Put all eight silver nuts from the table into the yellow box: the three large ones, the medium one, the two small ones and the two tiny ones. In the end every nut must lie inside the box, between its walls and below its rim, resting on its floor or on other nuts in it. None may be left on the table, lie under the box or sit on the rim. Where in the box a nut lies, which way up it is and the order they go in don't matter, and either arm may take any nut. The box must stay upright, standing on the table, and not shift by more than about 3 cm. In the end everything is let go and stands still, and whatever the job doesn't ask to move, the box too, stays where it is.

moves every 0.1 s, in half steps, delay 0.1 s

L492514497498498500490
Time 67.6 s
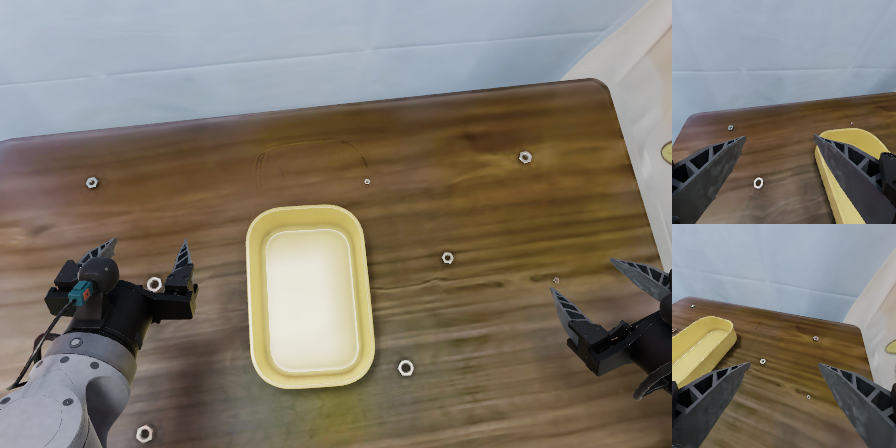C575 R568646275465561571591504542078e627577166 L446647283501561579600501498079e423627160

L484526496494498499490
L473556491482492498485e483490508
L465578488474486497489e486492518
L461594489468484498485
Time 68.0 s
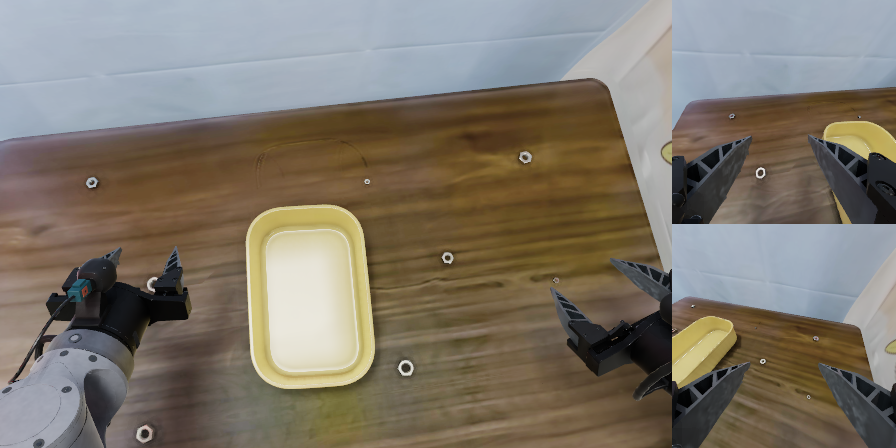C575 R568646275465561571591504542078e627577166 L442658281498570572600499504061e422626162

L461604487462482495489
L471592492461480493485
L476578495461480493489e482490568
L478558499468486498493e478482566
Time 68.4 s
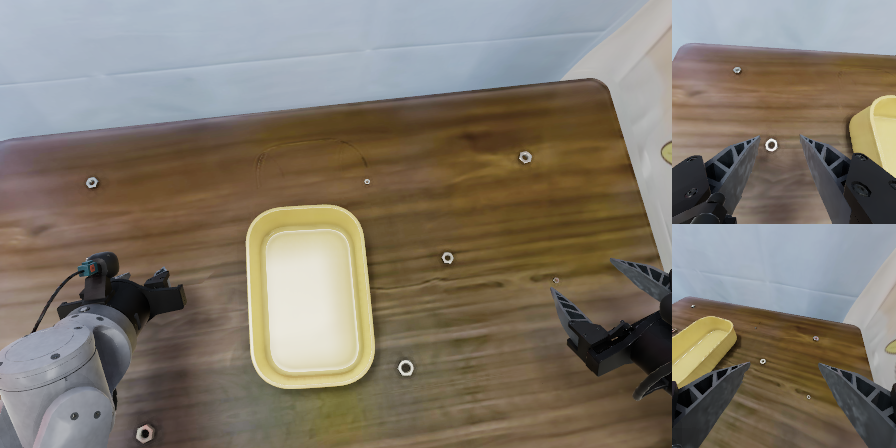C575 R568646275465561571591504542078e627577166 L436676278494586550598497517043e424628169

L478548501472488501500
L488532503482490498500
L498518504492494499500
L500510500e480484512
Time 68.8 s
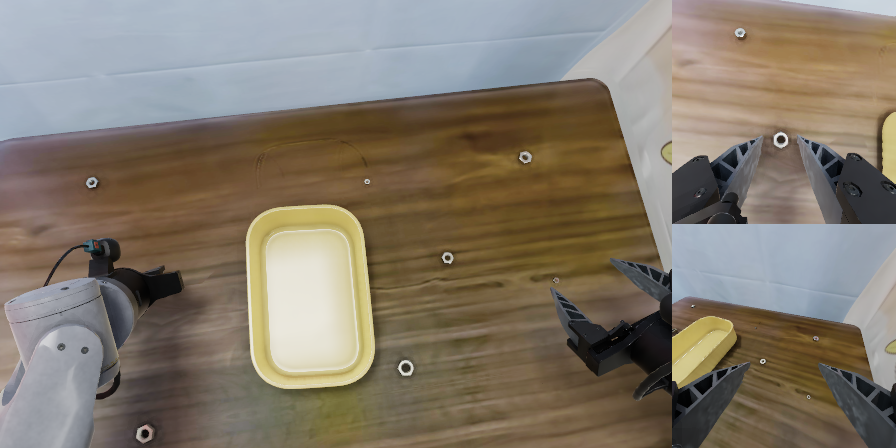C575 R568646275465561571591504542078e627577166 L432685277490594534597501526039e422626179

L504502502e477482509
L492498501
hold
hold
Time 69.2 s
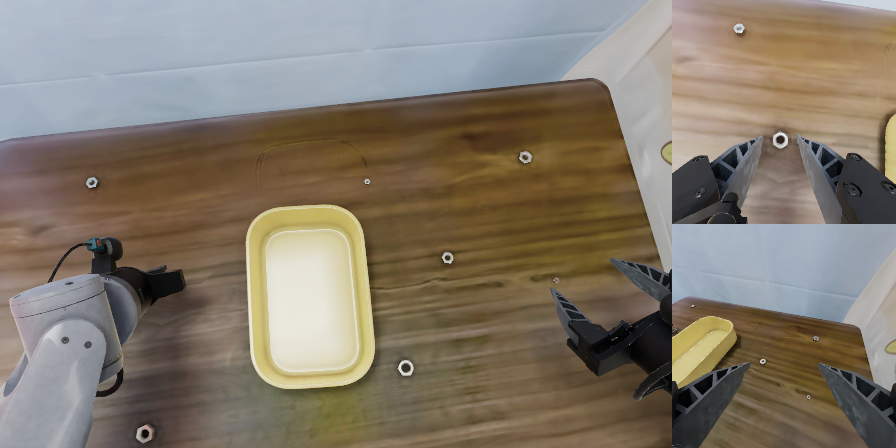C575 R568646275465561571591504542078e627577166 L432686277491594533597500526039e420625181

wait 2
L500508500
L502518500
L500524500e479482508
L500524500e473476511
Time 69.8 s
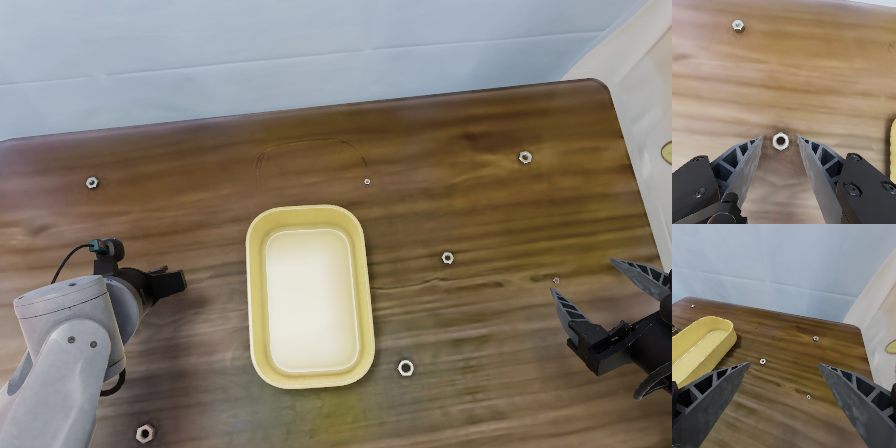C575 R568646275465561571591504542078e627577166 L433688278491594533596500526039e420624181

L492518499
L498516500
L500512500
L500508500e478478512
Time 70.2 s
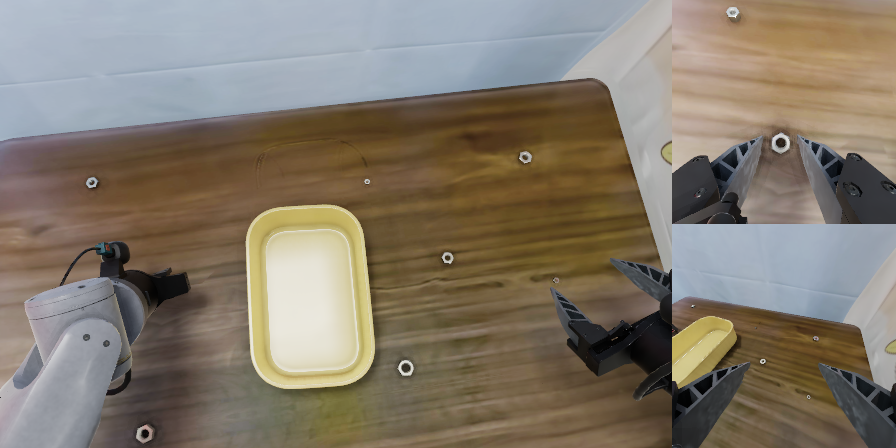C575 R568646275465561571591504542078e627577166 L432692277491594533596501526039e416621182

L502502500500500500461e472472513
L492496499500500502461
L498496502500500500477
L500498502500500500481
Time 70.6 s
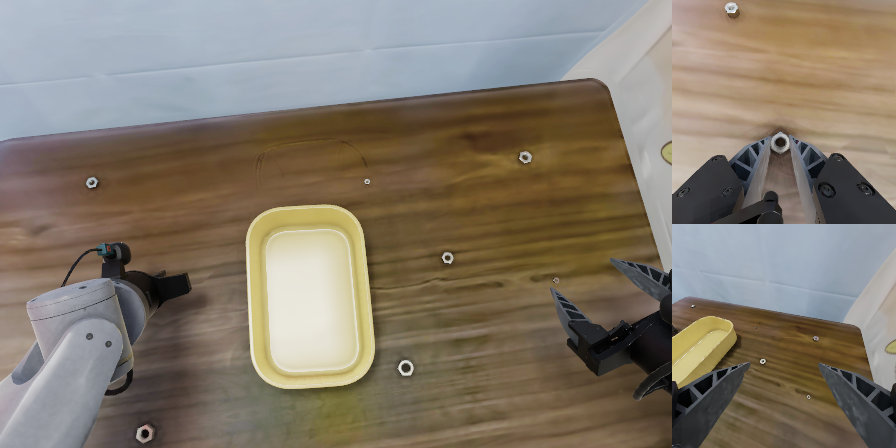C575 R568646275465561571591504542078e627577166 L433692277491594533596500527020e413618183

L500500500500500500481
L500500500500500500481
hold
L506484499
L512470499
L536444506
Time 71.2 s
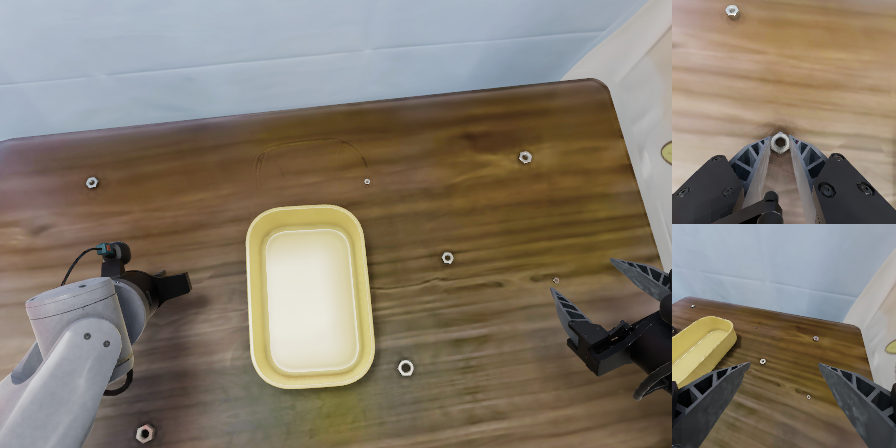C575 R568646275465561571591504542078e627577166 L434690277491594533596500527020e413618185

L555426509e495488526
L589418517502504498490e503488543
L597420516
L619432518
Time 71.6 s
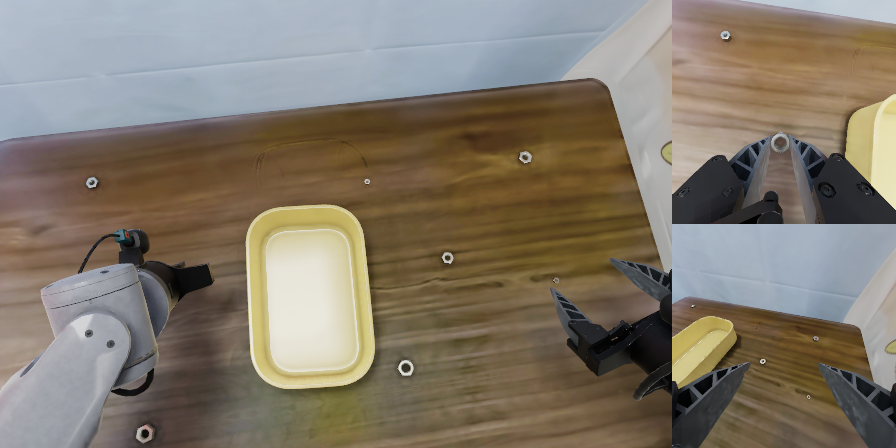C575 R568646275465561571591504542078e627577166 L448675278490594531596501527020e415617191

L627446517504504498490
L631474516502506498490e533484578
L625492515502506498490e532472584
L603524514
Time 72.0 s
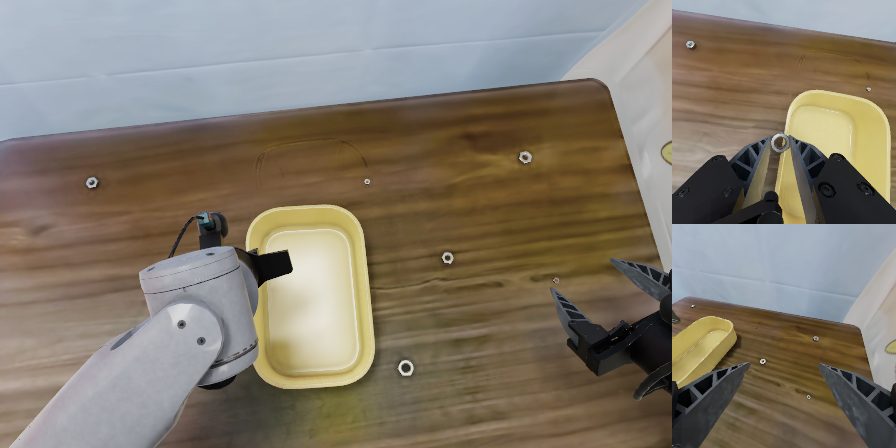C575 R568646275465561571591504542078e627577166 L473669281491594533597500526020e424618203

L589550513
L564568504498504500490
L544572499e528504517
L522564499e514498514
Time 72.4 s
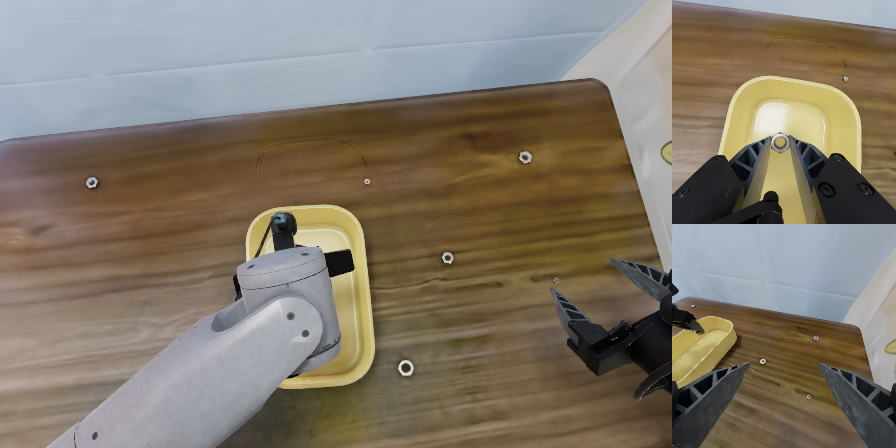C575 R568646275465561571591504542078e627577166 L486679283493594533597499523020e432619210

L510550501
L506534501
L506524499
L504510500500500500514
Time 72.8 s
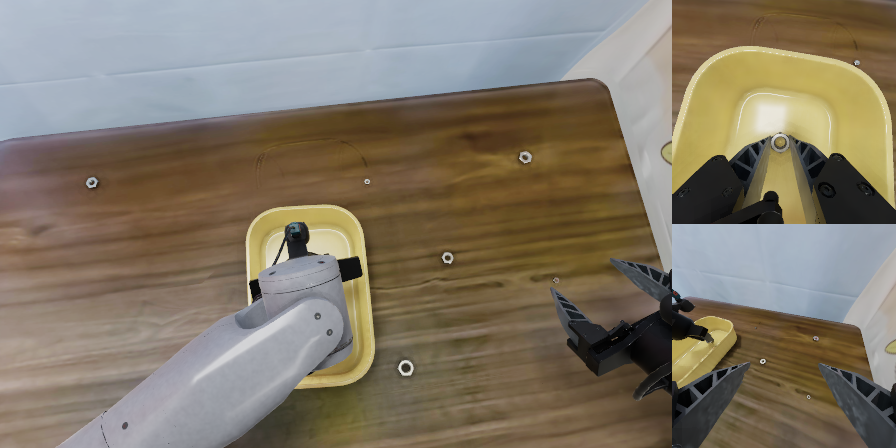C575 R568646275465561571591504542078e627577166 L488689283492594533597500523020e434619211

L504502498500500500513
L502500500500500500510e495492507
Le495492507
hold
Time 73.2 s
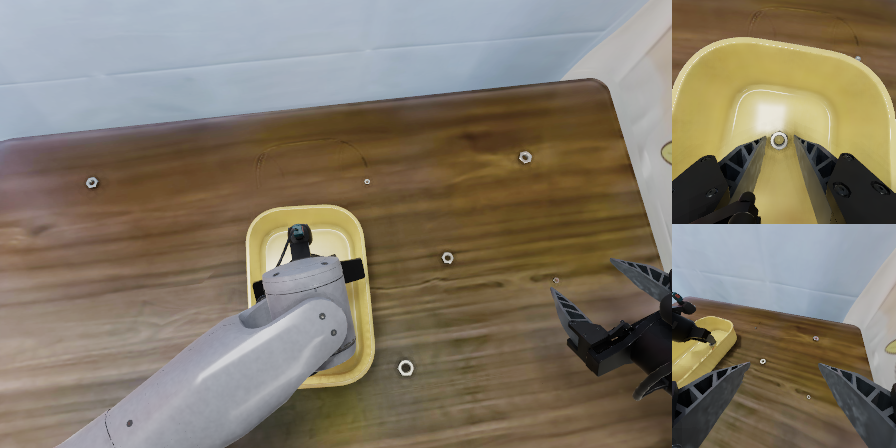C575 R568646275465561571591504542078e627577166 L489689283492594533597500523031e434619212

hold
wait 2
L498484498
L497468496
L487438488500504500500
